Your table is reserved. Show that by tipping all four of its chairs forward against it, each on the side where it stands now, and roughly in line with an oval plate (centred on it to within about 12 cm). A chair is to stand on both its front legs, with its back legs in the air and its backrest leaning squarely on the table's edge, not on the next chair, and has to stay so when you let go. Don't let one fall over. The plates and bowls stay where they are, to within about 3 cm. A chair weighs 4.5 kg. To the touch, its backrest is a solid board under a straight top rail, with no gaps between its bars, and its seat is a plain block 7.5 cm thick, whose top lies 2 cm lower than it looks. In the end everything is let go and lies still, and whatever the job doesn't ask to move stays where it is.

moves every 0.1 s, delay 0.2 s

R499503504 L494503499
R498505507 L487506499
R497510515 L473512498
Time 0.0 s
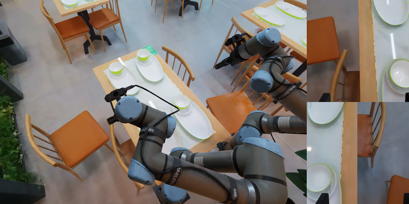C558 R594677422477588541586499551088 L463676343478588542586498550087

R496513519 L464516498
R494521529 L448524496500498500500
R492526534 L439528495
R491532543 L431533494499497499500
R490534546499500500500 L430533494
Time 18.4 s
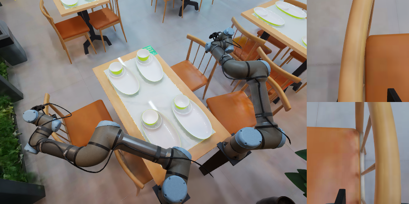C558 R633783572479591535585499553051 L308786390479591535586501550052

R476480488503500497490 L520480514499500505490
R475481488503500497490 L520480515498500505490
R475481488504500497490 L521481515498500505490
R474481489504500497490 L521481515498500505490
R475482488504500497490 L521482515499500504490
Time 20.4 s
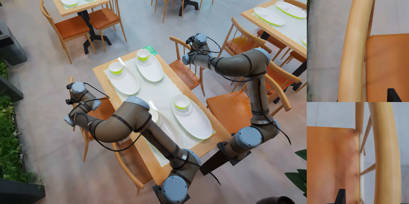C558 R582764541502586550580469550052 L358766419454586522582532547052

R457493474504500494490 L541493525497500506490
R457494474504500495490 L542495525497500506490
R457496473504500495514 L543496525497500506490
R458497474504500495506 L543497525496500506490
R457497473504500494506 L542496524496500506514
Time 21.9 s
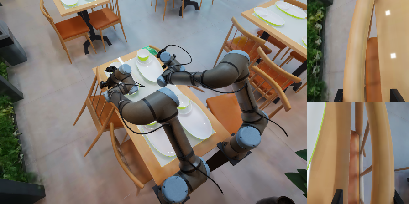C558 R534760511521575563570444544058 L406760447436576512573555541058

R498501498 L501499501
hold
hold
hold
hold
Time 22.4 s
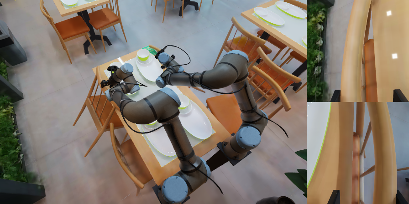C558 R533760510521575563570443544065 L406760447435575511572556541065

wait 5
R499496497 L502498500
R498491493 L504496499
R497477483 L509489498
R497464477 L513484498
R515453472 L518475497
R534450472 L520471495
R558458475498501502523 L523465487500499499500
R567468480497502503523 L523462480500499498500
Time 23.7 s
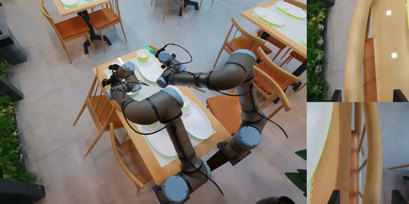C558 R538746500522575563570443544065 L412752446436576511572555541065

R576479484495504504523 L522464468500499496524
R576483485495504503511 L520469462500500495524
R578488487494504504500 L517477454499499493523
R579492487494504504500 L514481452499499493510
R579495488494505505500 L513488449499498492500
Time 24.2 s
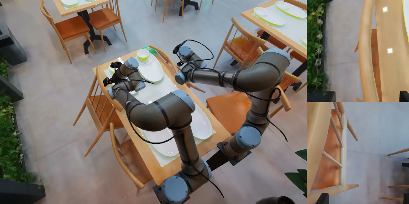C558 R570736492521580556574450544088 L421738431440580510575551542088

R578496488494505504500 L513492448500498492500
R578497489493505505500 L512495447499498491500
R579499488492505505500 L512498446499499491500
R580501488492506505500 L511500447499499490500
R579502488492506505500 L512502447499498490500
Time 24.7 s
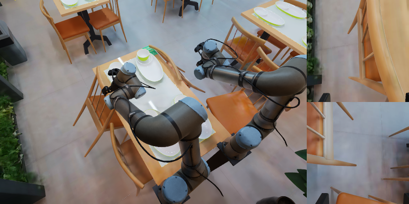C558 R606735486519587545581460543088 L427734408451587507580541543088

R579503489492506505500 L511503447499498490500
R579504488492505506500 L511505447499498490500
R579505489492506505500 L511507447499499490500
R579505489492506506500 L511509448499498490500
R578507490492506505500 L511510448499498490500
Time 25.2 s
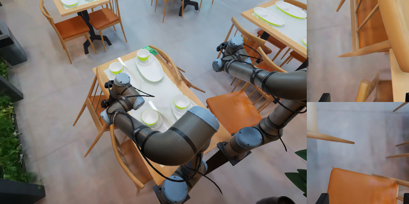C558 R642738480515594532587472540088 L432737383466594505585528545088

R578509489492505505500 L511511448499498490500
R578510489492505505500 L511512448499499490500
R578510489492506505500 L510514448499499490500
R578511489493506505500 L510515448499498491500
R577512490493505504500 L510516449499498491500
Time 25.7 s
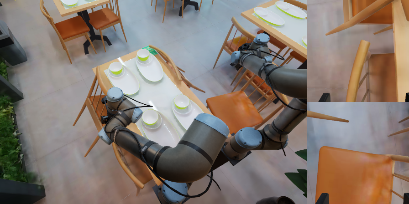C558 R677742475510598518593485534088 L437742360481598502587516546088

R578514490493505504500 L511518450499499492500
R578515490493505504500 L510519450500499492500
R578517489494505504500 L510521452500499493500
R577517489495504504500 L509522454499499494500
R575520490496503504500 L508524461499499495500
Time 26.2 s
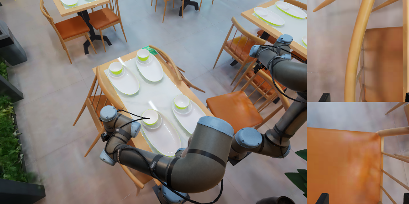C558 R712749470504600506596494528088 L441750337494600501587505549088

R573522490496503503500 L506524466499499496500
R561524492497502502500 L504522476
R551525493 L503520483
R530521496 L502515492
R518516498 L501511496
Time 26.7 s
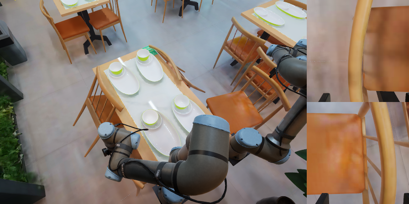C558 R742759466500600500597500524088 L444760323500600500587500549088

R505507500 L500505499
R503503500 L499503499
hold
hold
hold
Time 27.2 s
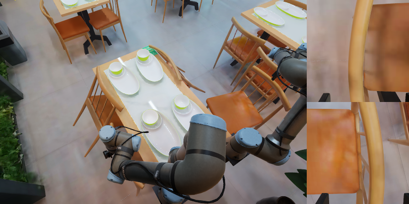C558 R746764465500600500597500524088 L444763321500600500587500549088

hold
R500504500 L500505501
R500509500 L500509501
R499523500 L501523501
R499533500 L501532500500501500500
R499538499 L501538500
R500535499 L501534500
R500532499 L501532500
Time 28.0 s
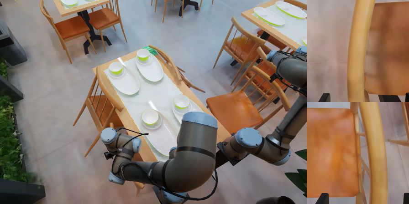C558 R746773465500600500597500524088 L444773322499600500587501549088

R500531500 L501531500
R499525500499500500468 L501525500500500499468
R499519500499500500468 L501518500500500499468
R498510499500500500469 L500508500500500500468
R498504499500500500484 L499504499500500500485
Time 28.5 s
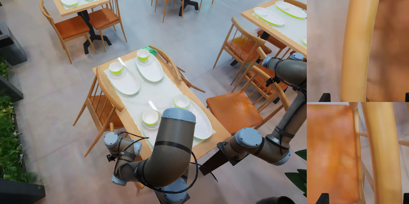C558 R746786465500600500597500524072 L444785322500600500587500549072

R495501500 L496500498
R494499502500499500500 L495500497
R491498504 L493500497
R488498505500498500500 L492500496
R482498507500497501500 L489500495
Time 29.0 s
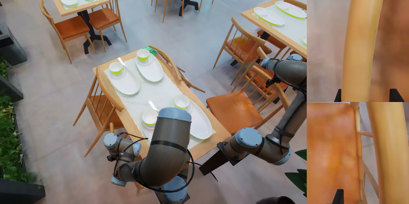C558 R745787465500600500597500525056 L443786321501600500587500549057

R479499507500496501500 L487499493
R475499508500496501500 L485499492
R475499508500496500500 L485499492
R474499508500497500500 L485500493
R475499507500497500500 L485499493
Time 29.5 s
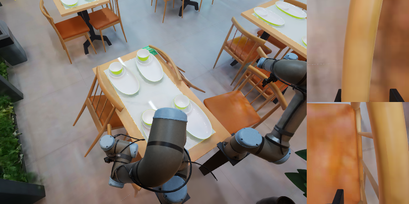C558 R736787468500600500596500529056 L439786318501600500587500549057

R474499507500497500500 L486499492
R474499507500496500500 L486499492
R474499507500496500500 L485500492
R474499506500496501500 L485500493
R474499506500496501500 L485499492
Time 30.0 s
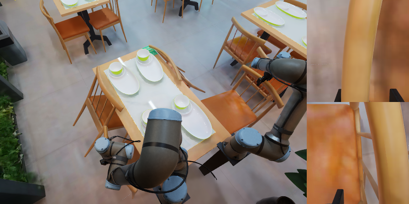C558 R725787471500600500594500535056 L433786315501600500587500549057

R474499505500496501500 L486499492
R474499505500496500500 L485499492
R474499505500496500500 L486500493
R474499505500496500500 L485499493
R474499505500496500500 L486499492
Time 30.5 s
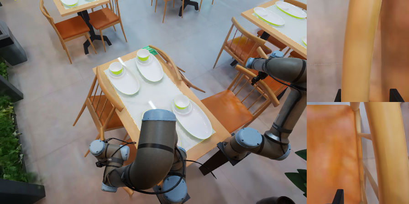C558 R715787474500600500592500540056 L427786312501600500587500549057

R473499504500496500500 L485499492
R473499504500496500500 L486500492
R474499503500496500500 L485500492
R474499503500497501500 L485499492
R474500502500497501500 L485499492
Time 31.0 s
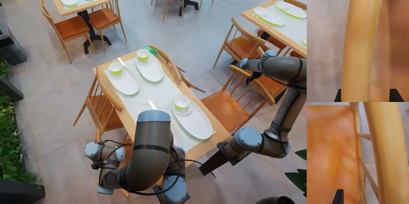C558 R704787476501600500589500546056 L421787309501600500587500549057

R475500502500497501500 L486499492
R478500501500496500500 L486500492
R483499501 L486499492500499500500
R487499501 L485499492
R490499501500499500500 L485499492
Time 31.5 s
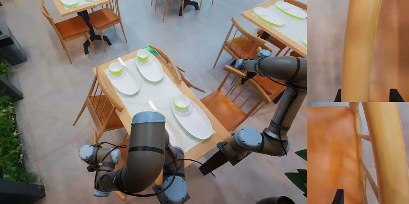C558 R694787477500600500587500550056 L415787305501600500587500549057

R496499498 L485500492
R501499496 L486500492
R504499493 L488499493
R505499492 L490499495
R503499495 L492499496
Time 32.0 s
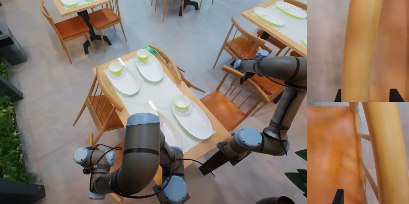C558 R693787476500600500586500551056 L410787302501600500587499549057

R501499498 L492500496
L494499497
L496499498
L498499499
hold
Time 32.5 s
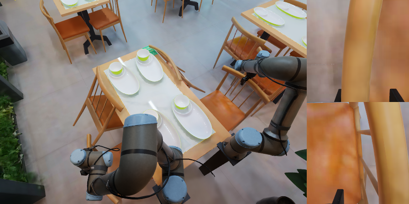C558 R694787474500600500586500551056 L407786301501600500587499549057

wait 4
L499499499
L500499499500499501500
L499499499
L497499498
L493499497
L490499495
L487499494
L486500493
